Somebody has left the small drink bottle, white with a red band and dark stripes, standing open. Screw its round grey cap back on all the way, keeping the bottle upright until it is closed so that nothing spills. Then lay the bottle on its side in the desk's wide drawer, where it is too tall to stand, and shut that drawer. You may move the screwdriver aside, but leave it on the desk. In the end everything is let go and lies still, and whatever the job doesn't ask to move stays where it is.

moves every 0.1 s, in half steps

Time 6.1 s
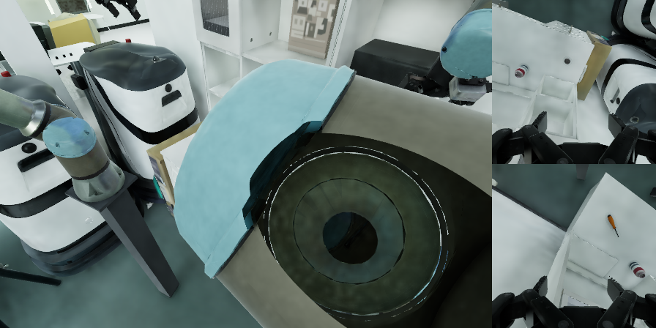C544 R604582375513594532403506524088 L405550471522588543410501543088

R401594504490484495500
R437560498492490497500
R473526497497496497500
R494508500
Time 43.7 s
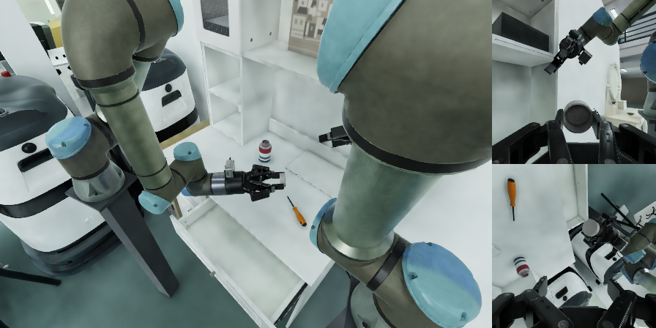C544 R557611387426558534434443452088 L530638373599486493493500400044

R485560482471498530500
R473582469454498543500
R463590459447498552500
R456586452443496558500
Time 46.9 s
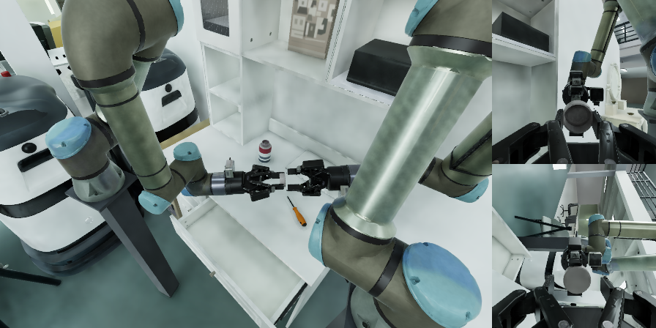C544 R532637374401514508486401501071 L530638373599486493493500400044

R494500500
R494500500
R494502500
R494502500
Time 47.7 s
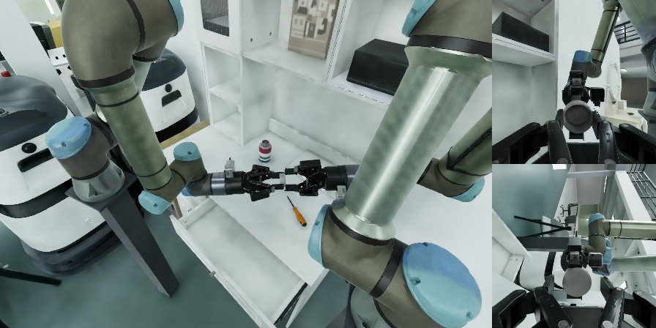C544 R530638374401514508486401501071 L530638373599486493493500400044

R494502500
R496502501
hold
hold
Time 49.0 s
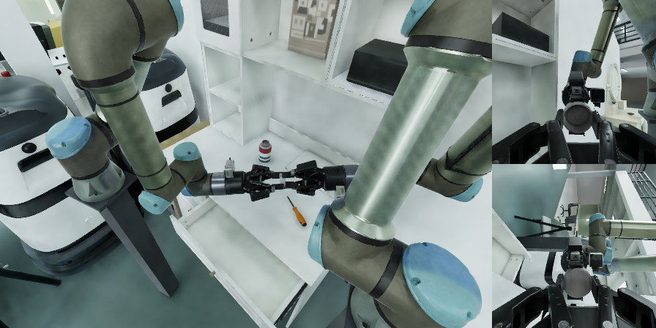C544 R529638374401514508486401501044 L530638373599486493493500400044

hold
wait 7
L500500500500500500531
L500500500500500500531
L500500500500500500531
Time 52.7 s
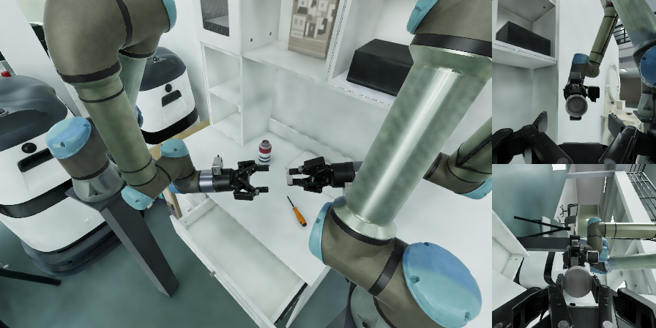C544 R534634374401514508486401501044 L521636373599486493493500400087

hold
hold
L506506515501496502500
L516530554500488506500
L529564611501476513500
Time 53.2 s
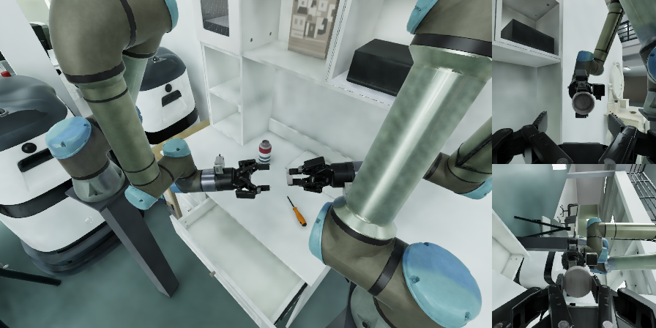C544 R534634374401514508486401501044 L523639379599488497497500400087

L534600669500466517500
L526624715498458522500
L507644750497450525500
L480654767493448526500
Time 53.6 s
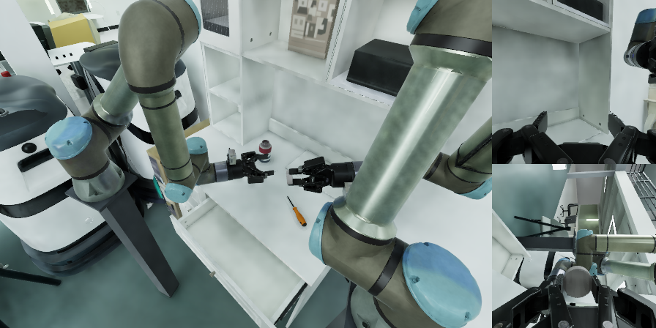C544 R534634374401514508486401501044 L527662419597502525525500403087

L451658769492446524500
L426648751490450523500
L414632713491456521500
L419604664491466516500
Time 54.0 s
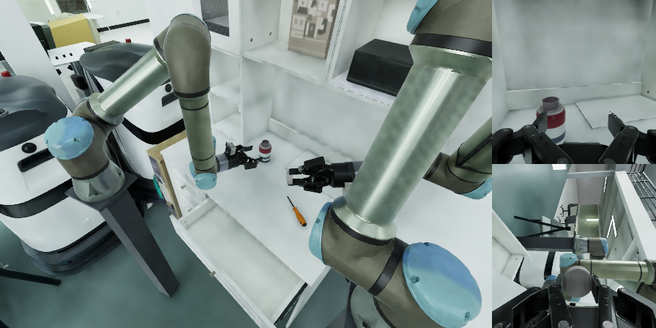C544 R534634374401514508486401501044 L514688463584518552553500415087

L442568601495478508500
L474528544497490503500
L493508509
hold
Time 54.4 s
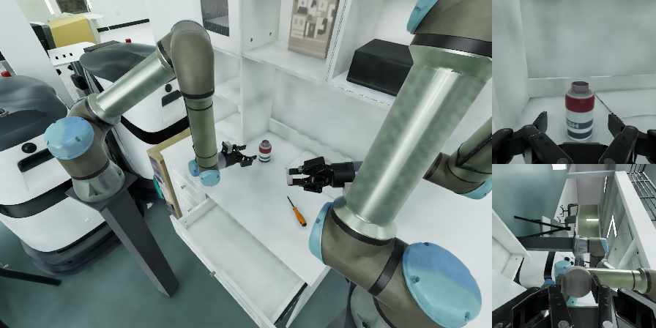C544 R534634374401514508486401501044 L509694471579521557559500419087

hold
hold
L508506503
L515516507
L518522508
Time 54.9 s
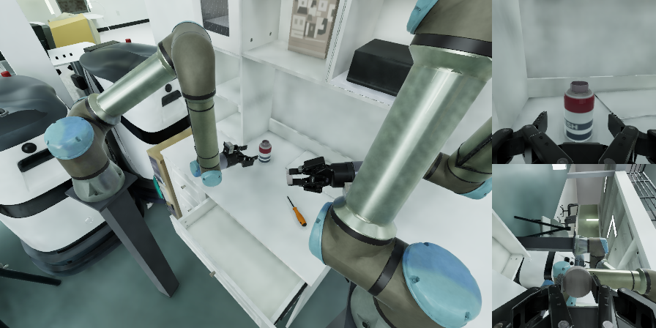C544 R534634374401514508486401501044 L511696472579521557559500419087

L518522508
L521520509
L523522510
L521522511
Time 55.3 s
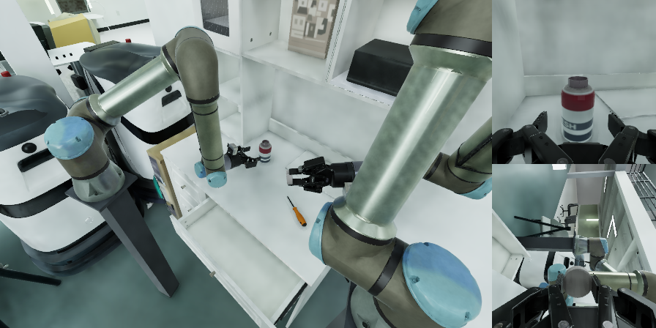C544 R534634374401514508486401501044 L515699474579521557559500419087

L521522511
L519518510
L519514510
L518508513
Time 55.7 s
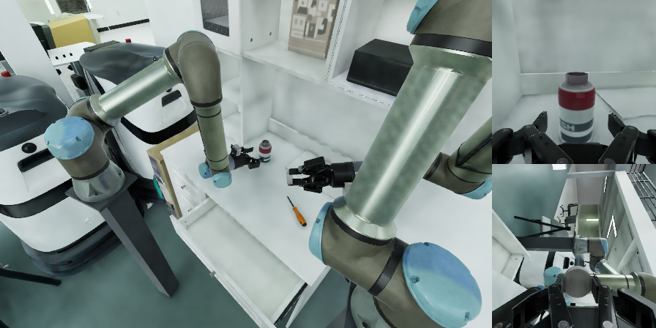C544 R534634374401514508486401501044 L518702476579521557559500419087

L518508514
L516506513
L515506511
L514506510
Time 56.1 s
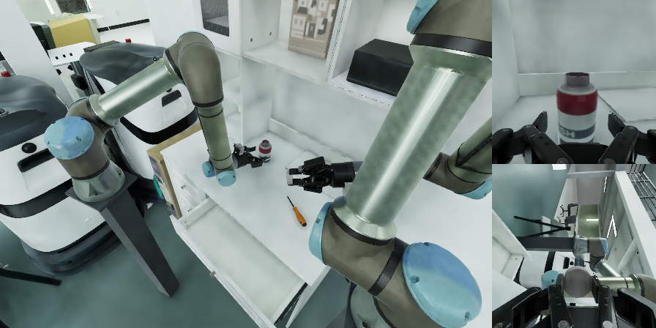C544 R534634374401514508486401501044 L522703478579521557559500419087

L512506510
L510506509
L510504509
L509506507
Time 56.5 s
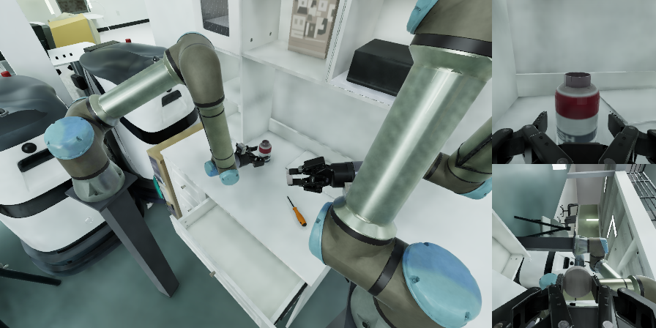C544 R534634374401514508486401501044 L524703480579521557559500419087

L507504506
L506504504
L506504504
L506504504
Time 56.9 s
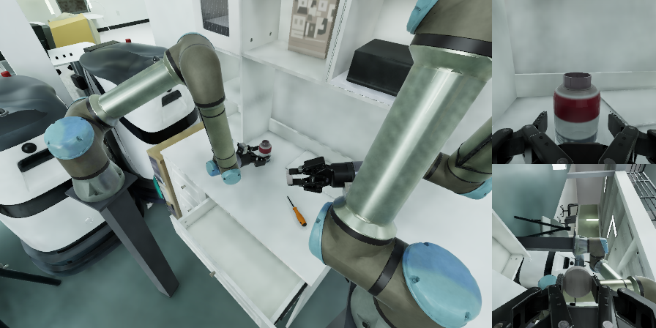C544 R534634374401514508486401501044 L526703481579521557559500419087

L504504505
L504504505
L503504503
L503504503
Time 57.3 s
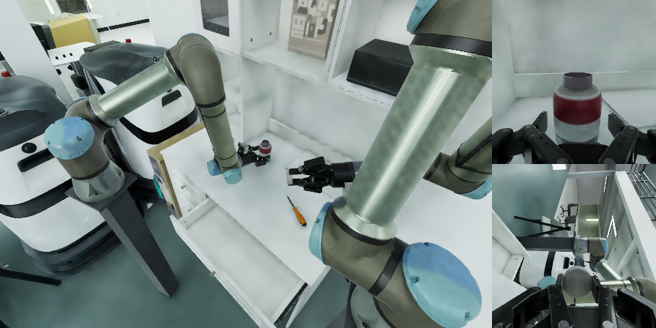C544 R534634374401514508486401501044 L526704481579521557559500419087

L503502503
L503504503
L501504504
L501504504
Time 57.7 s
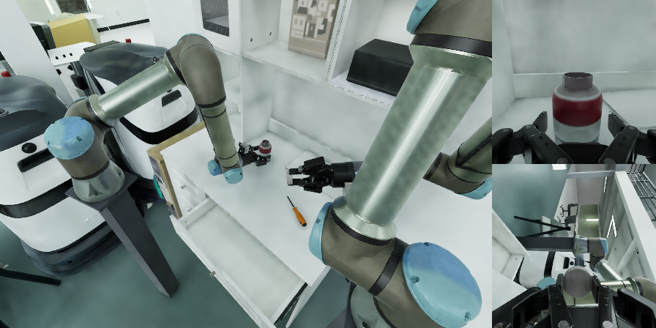C544 R534634374401514508486401501044 L527704482579521557559500419087

L503502503
L503502503
L503504503
L503504503
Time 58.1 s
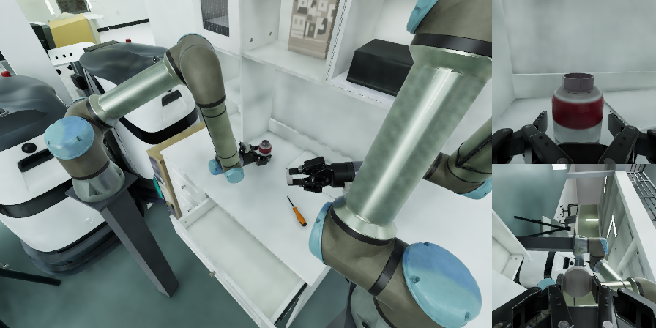C544 R534634374401514508486401501044 L528704483579521557559500419087

L501504502
hold
hold
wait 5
L500500500500500500460
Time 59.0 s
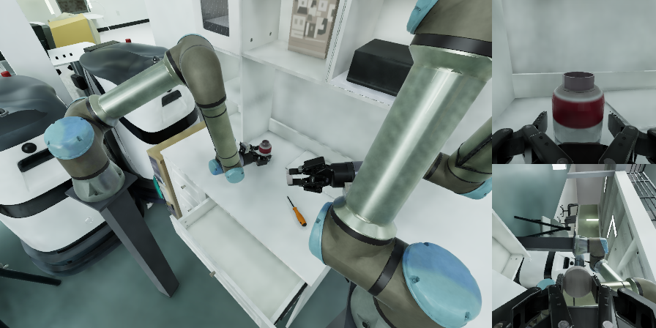C544 R534634374401514508486401501044 L528704483579521557559500419087

L500500500500500500460
L500500500500500500460
L500500500500500500460
L500500500500500500460
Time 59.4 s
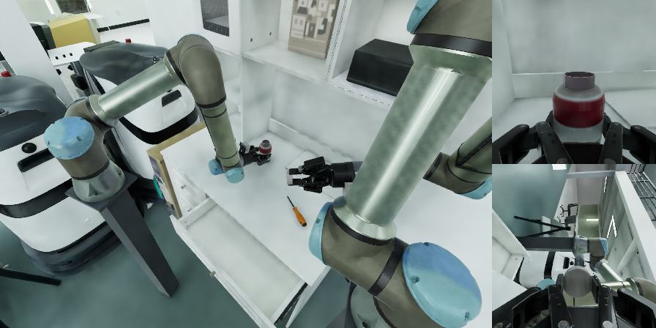C544 R534634374401514508486401501044 L528704483579521557559500419064

L500500500500500500460
L500500500500500500460
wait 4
L497488499
L497476497
L494466496
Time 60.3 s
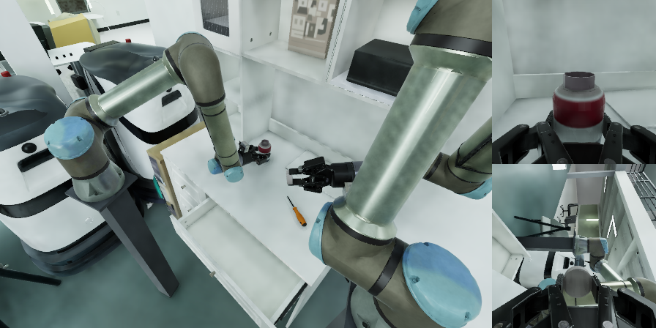C544 R534634374401514508486401501044 L527702482579521557559500419064

L498462494
L496462495
L499468496
L502480499
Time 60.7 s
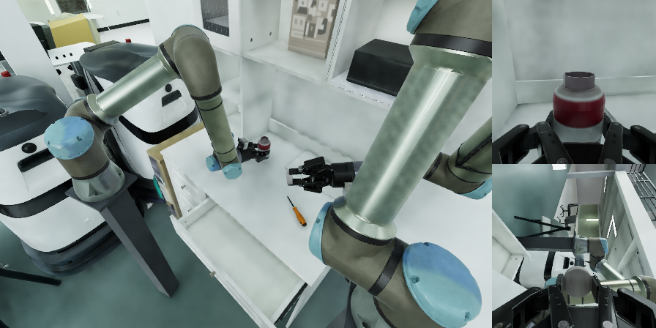C544 R534634374401514508486401501044 L526697482579521557559500419064

L504490500
L504492500
L504492500
L504492500
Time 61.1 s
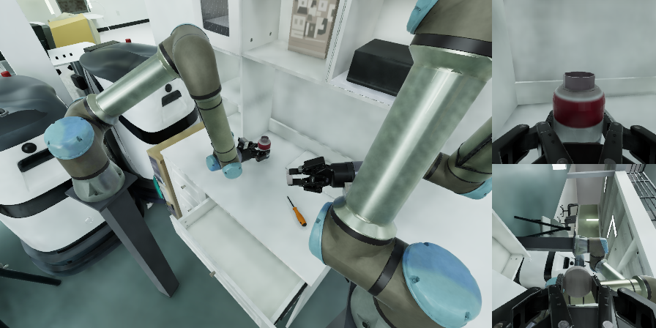C544 R534634374401514508486401501044 L526697482579521557559500419064

L503496501
hold
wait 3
L505504462500510500490
L514510368500536500490
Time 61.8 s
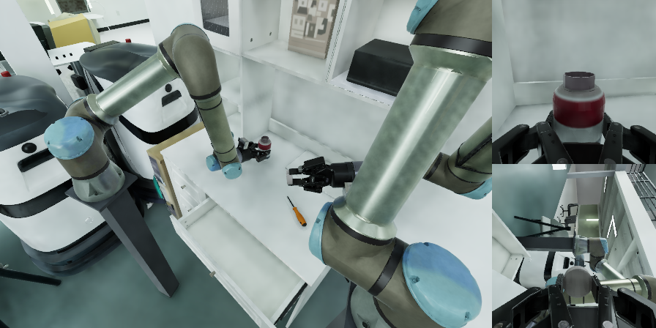C544 R534634374401514508486401501044 L527697477582521554555500417064

L512514256500566500490
L489508190500584500490
L483502292500556500490
L467494324500548500490
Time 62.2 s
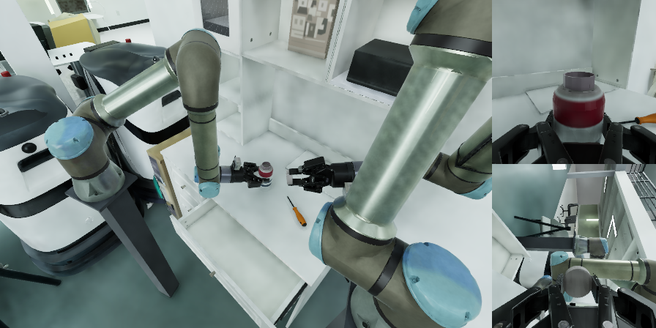C544 R534634374401514508486401501044 L526698433596521517517500401064

L472492376500536500490
L474496397500530500490
L493498477500508500490
hold
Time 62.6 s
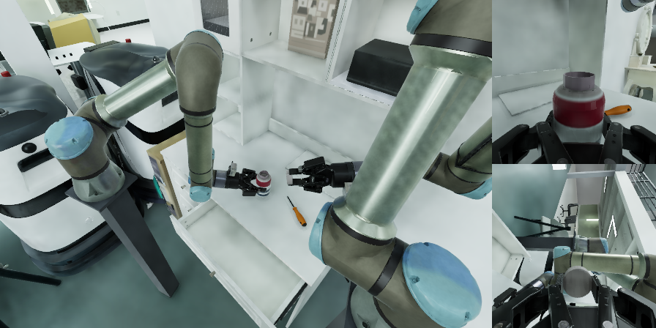C544 R534634374401514508486401501044 L523697419598521503503500400063

hold
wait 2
L499508498
L499512498
L499516498
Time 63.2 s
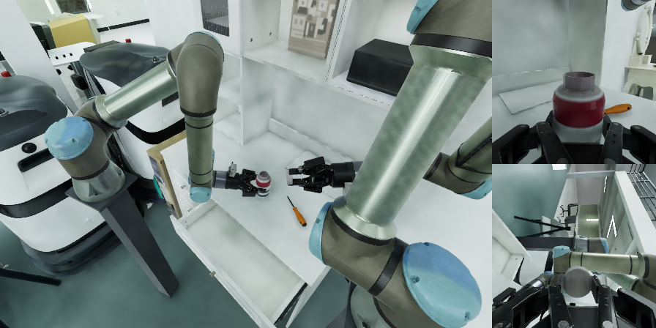C544 R534634374401514508486401501044 L523698419598521503503500400063

L498516501
L498516501
L498514501
L499512498
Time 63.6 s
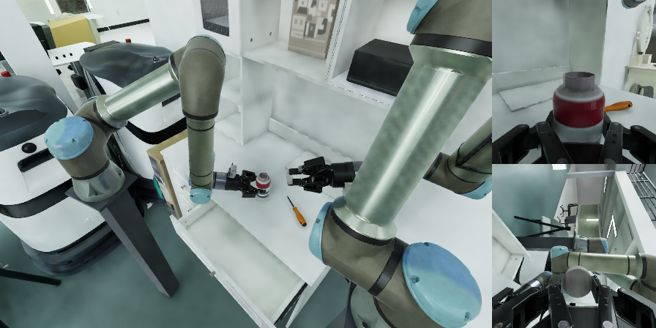C544 R534634374401514508486401501044 L523700419598521503503500400063

L499512498
L499512498
L498510501
L498508501
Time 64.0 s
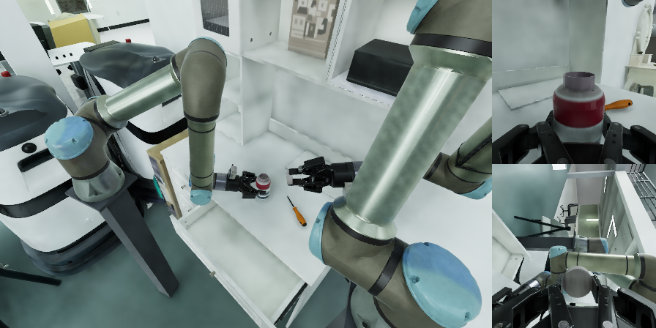C544 R534634374401514508486401501044 L523701419598521503503500400063

L498508501
L499510498
L499510498
L499510498
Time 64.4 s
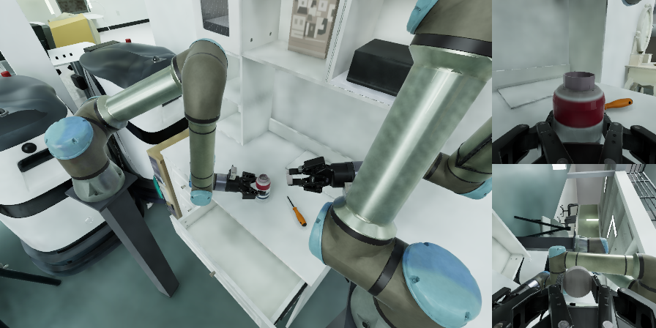C544 R534634374401514508486401501044 L523702419598521503503500400063

L498508501
L498508501
L498508501
L499510498
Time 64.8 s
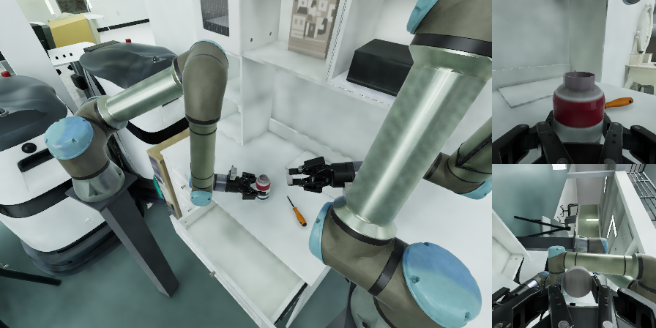C544 R534634374401514508486401501044 L523703419598521503503500400063

L499510498
L497508499
L498504501
hold
L497504499
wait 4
R499500498499498496490
